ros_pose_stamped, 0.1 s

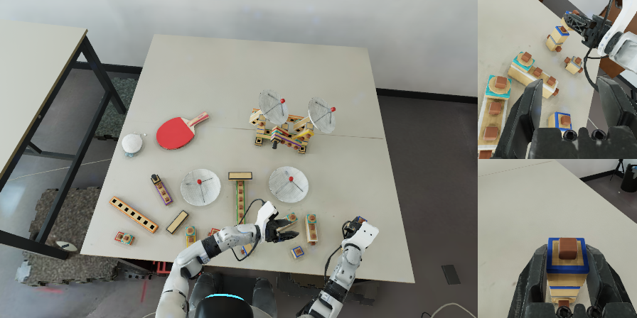R 351 -434 102, 84 -46 -29, -48 -88 -1, 31. L 302 -185 143, 23 -95 -22, -77 -32 56, 51. Camera 65 -12 1050, 47 2 -88, 6 -100 1
right_pose: {position: {x: 0.3507, y: -0.4343, z: 0.1022}, orientation: {x: 0.775, y: -0.204, z: 0.580, w: 0.145}}
right_gripper: {position: 0.0312}
left_pose: {position: {x: 0.3016, y: -0.1847, z: 0.1425}, orientation: {x: 0.732, y: -0.277, z: 0.353, w: 0.513}}
left_gripper: {position: 0.0512}

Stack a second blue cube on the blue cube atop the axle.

right_pose: {position: {x: 0.3525, y: -0.4373, z: 0.1078}, orientation: {x: 0.770, y: -0.202, z: 0.587, w: 0.149}}
right_gripper: {position: 0.0000}
left_pose: {position: {x: 0.3016, y: -0.1846, z: 0.1424}, orientation: {x: 0.732, y: -0.277, z: 0.353, w: 0.513}}
left_gripper: {position: 0.0514}
